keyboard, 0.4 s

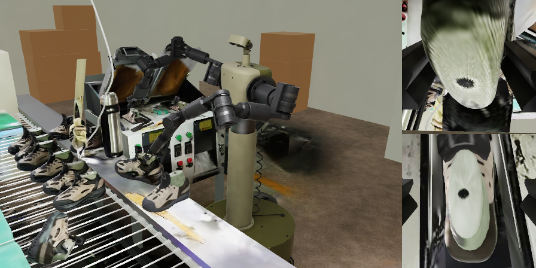R -453 650 2375, -39 76 52, 84 6 54, 77. L -273 738 1646, -52 77 36, -44 12 -89, 49. Camera 897, 0 34 94, 100 0 0

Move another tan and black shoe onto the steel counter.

R> x1 L> f12 s2 x41
